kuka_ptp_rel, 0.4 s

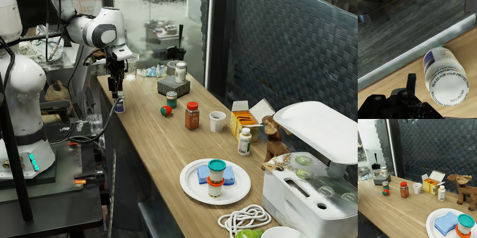R joints 35 -1 6 -151 0 150 62, 321 282 84, -1 0 -100, 37 93 0, 64. Camera 229 -1097 745, 22 84 -50, 97 -24 1

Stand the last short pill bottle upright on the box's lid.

PTP_REL {A1 -0.01, A2 -0.10, A3 0.01, A4 0.02, A5 -0.02, A6 -0.17, A7 0.04}
GRIP(60.4)
